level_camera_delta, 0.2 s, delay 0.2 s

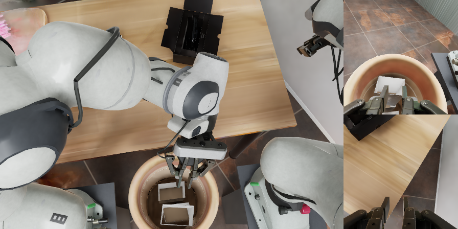R 374 797 463, -20 96 22, 75 0 66, 26. L 33 886 99, -19 67 -72, -97 -23 4, 26. Camera 1013, 0 95 31, 100 0 0

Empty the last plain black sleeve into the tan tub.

R500500500500500500501 L452513641541472536501
